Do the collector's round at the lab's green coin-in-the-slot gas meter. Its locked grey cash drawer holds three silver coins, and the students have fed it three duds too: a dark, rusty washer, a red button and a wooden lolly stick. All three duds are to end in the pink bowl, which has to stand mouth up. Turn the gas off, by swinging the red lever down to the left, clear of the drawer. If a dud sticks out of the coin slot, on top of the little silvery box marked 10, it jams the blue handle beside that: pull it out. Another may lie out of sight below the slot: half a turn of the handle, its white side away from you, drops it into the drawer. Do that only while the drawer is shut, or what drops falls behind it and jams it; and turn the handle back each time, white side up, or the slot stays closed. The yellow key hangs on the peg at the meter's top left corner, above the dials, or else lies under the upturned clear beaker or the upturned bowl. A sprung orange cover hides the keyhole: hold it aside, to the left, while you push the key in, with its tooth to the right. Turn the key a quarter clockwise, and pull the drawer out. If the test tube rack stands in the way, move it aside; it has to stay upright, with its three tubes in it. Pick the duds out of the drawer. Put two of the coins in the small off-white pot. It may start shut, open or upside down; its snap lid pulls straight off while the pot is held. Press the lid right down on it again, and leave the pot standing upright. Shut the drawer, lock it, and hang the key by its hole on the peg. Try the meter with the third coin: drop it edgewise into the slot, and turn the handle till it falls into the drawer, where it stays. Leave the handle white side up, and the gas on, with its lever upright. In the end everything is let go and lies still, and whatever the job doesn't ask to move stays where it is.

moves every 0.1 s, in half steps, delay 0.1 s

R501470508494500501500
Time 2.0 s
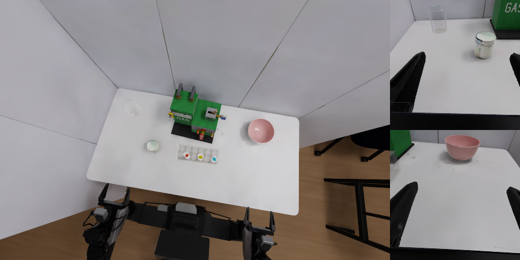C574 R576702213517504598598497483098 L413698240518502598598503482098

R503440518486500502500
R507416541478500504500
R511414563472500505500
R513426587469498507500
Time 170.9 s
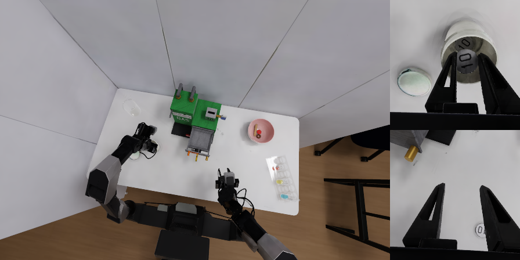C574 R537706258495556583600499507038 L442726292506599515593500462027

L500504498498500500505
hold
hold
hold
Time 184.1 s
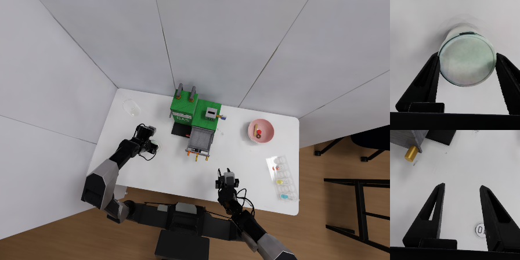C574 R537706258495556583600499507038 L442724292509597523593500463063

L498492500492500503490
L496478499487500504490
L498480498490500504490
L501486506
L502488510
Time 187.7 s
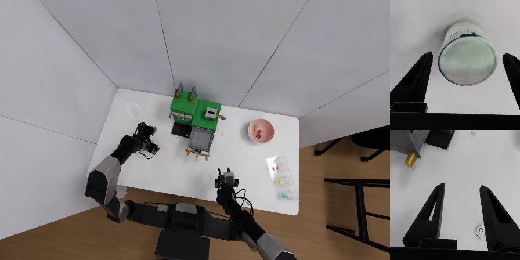C574 R536704260500554584600499501038 L441723291506599514593500462082

R441498512505506495500 L507456505509508494491
R437492509511512494500 L510464500509518492491
R417486512515512495500 L510460500508520490494
R440502504505504495500 L504472501507510493500
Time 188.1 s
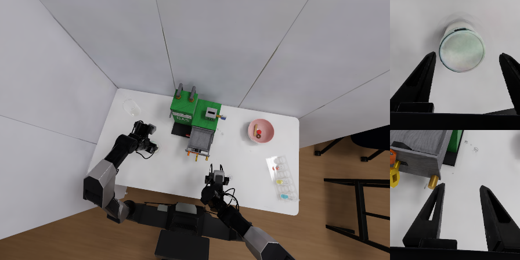C574 R526700263509546588600498491038 L443715291511598517589498455074

R440508502508504497500 L505476505509512494490
R436502505516512497500 L509476503511520492490
R422502505520510497500 L511472502512520490494
R441512502510504496500 L504480501509512494500
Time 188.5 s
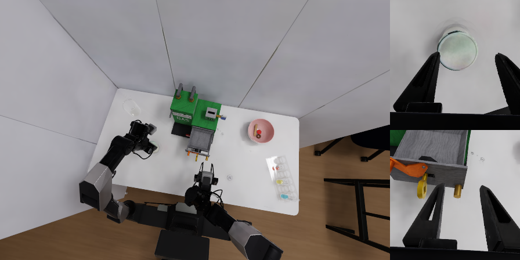C574 R515698265516537591599498483038 L445710291518596520583496444065

R454522504508502497500 L504482501509512494489
R463520510510506498500 L506482501509516494489
R463522510510506498500 L506478501509514494494
R469522509508506499500 L504480501509512494500
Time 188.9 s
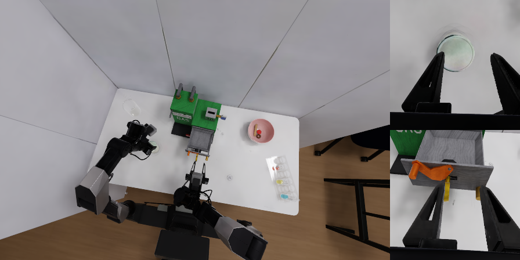C574 R507700266520530593598499479038 L446707291524594522576496435055

R475518506508504499500 L505484503508510497500
R485512505 L500490502506504497500
R494508501 L502490502506506497490
R498504500 L504484501508510497490
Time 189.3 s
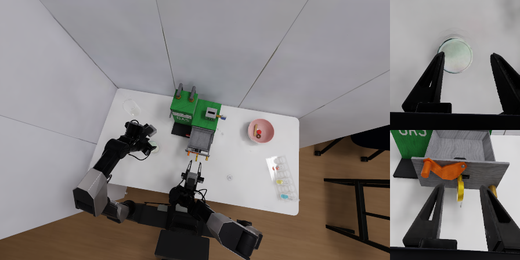C574 R503702267522526594597500477038 L447705291528593524572497431053

L504480501510512496494
L504480501511512494500
L504478501511512494500
L502486500506506497500
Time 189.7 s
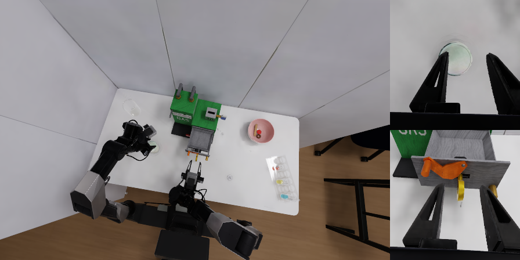C574 R503702267522526594597500477038 L448703291533591526565499424046

L500492500
hold
hold
R501510508500500500494
R505518517500500500494
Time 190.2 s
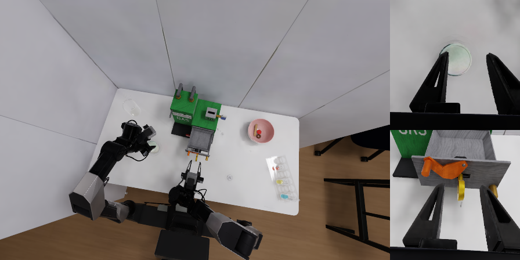C574 R503702267522525594597500477037 L448702291534590527564499423046

R508528521498500498493
R510532525
R510530525498502498493
R510532525498502500495
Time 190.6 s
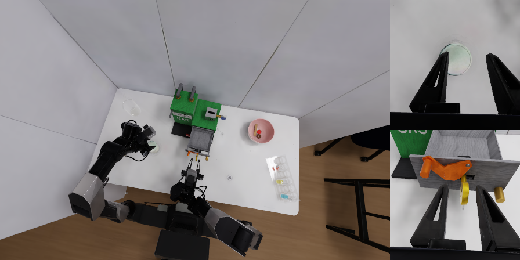C574 R503705271522525594597501477028 L448702291534590527564499423046

R507524515498500498473
R505514507498500498476
R502506502500500500488
R502504502500500500494
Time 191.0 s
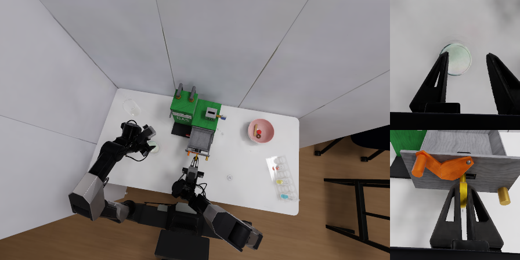C574 R504708273522525594597500477007 L448702291534590527564499423046

R502504502498500500494
R502504500498500500494
R508504523
R514502548
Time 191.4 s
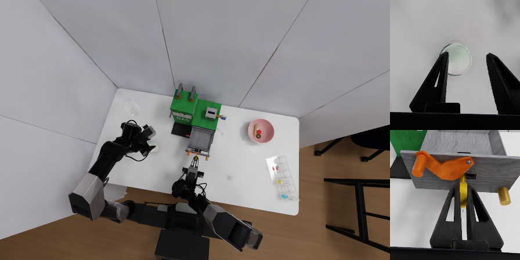C574 R504708274522526594597500477007 L448701291534590527564499423046

R519504566
R520506570
R520506572
R520506570
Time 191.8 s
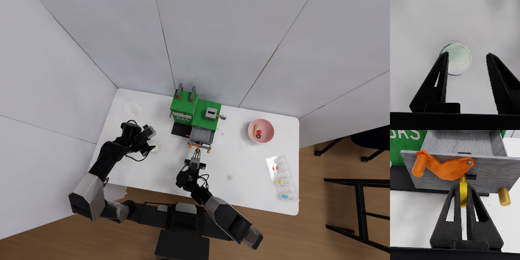C574 R507708285522526594597500477007 L448701291534590527564499423046

R514506544
R511506539
R511504539
R511506543
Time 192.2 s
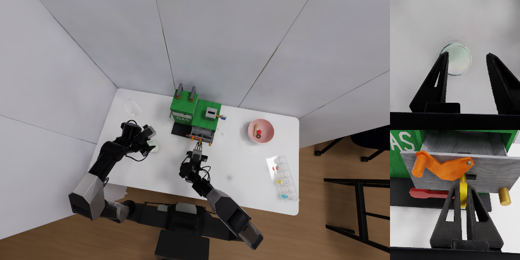C574 R509708294522526594597501477007 L448701291534590527564499423046

R509504529
R506504523
R506506521
R506506521
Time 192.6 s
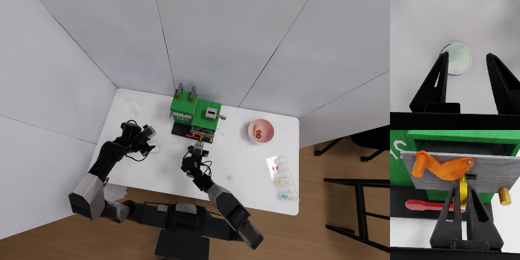C574 R510708299522526594597501477007 L448701291534590527564499423046

R505504517
R505504517
R505504517
R505506517
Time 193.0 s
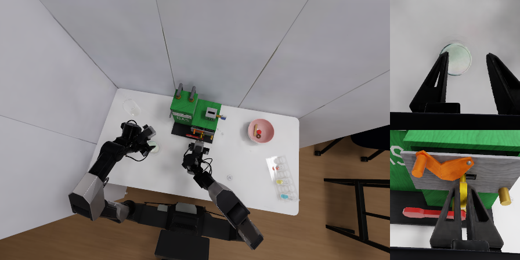C574 R511708302522526594597501477007 L448701291534590527564499423046

R504506511
R501504506
R500504502
R500506500
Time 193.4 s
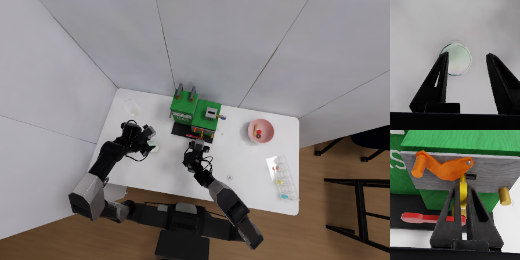C574 R511708304522526594597501477007 L448701291534590527564499423046

R500504500
R500504500
hold
R500504500
R500504500
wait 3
R501502504
R502502510
R502502512
R502502512
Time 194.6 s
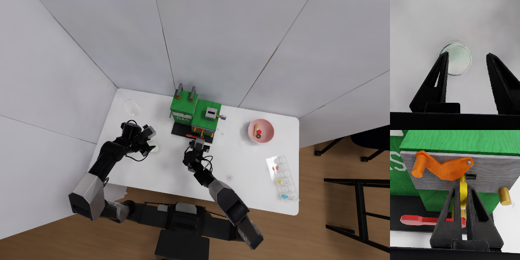C574 R512708305523526594597501476007 L448701291534590527564499423046

R500500500
hold
R500500498
R500498498
hold
R500498498495500485494
R501498496493500469494
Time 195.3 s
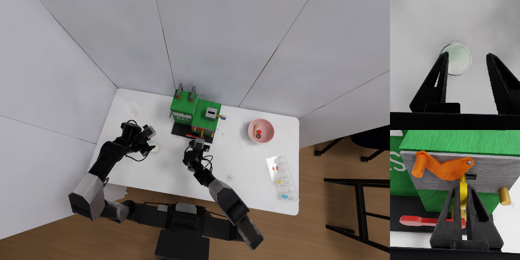C574 R512708305523526594597498477007 L448701291534590527564499423046

R499498496492500463494
R500498498492502465494
R502498498492502463494
R504498497492502463494
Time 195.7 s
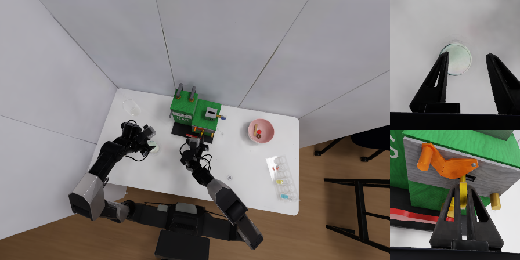C574 R512708305529526592594473479007 L448701291534590527564499423046

R502498498492502463494
R502498498492504463494
R502498498492504463494
R502496498492502463494
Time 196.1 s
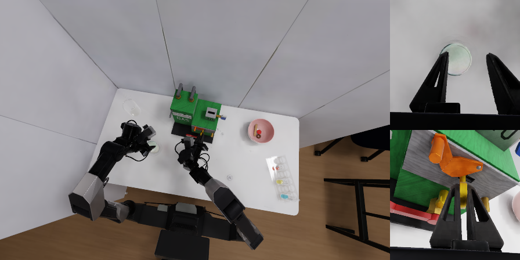C574 R512708305535523591583448481007 L448701291534590527564499423046

R502496498492502463494
R502496498492502465494
R502496498492502465494
R502496498492502465494
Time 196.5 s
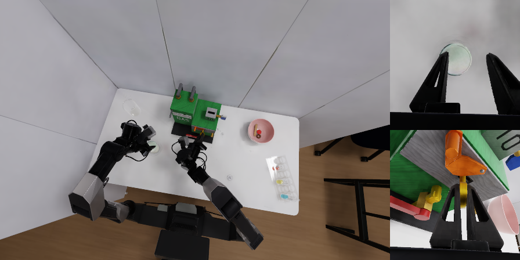C574 R512708305540520589566426487007 L448701291534590527564499423046

R502496498494502463494
R502496498494502463494
R504496497494502466494
R504496497492502467494
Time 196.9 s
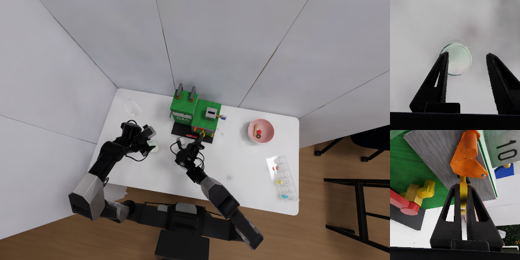C574 R512708305544514588543410493007 L448701291534590527564499423046

R504496497492502465494
R504496497494502465494
R502496498494502466494
R502496498494502466494
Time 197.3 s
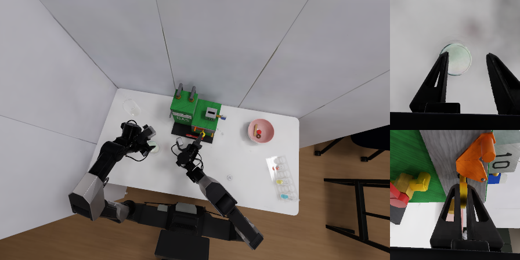C574 R512708305547508588517401500007 L448701291534590527564499423046

R502496498494502466494
R501496496495500468494
R501496496497502484494
R502496498
